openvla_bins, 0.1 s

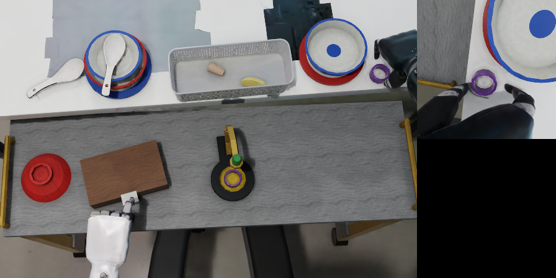R 357 -142 1068, 0 29 96, -25 -93 28, 53, tips -3 82 170, -4 155 178, -13 98 123, -34 102 116, -48 104 110. L -159 154 1052, 14 -35 93, 16 -91 -37, 51, tips 2 113 135, 1 188 137, 10 127 91, 27 127 89, 49 130 87. Camera 1004, 0 -28 -96

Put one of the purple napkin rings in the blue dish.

128 128 128 128 128 128 156 128 128 128 128 128 128 128 128 128 128 128 128 128 128 128 130 127 127 129 130 127 160 128 128 128 128 128 128 128 128 128 128 128 128 128 128 128
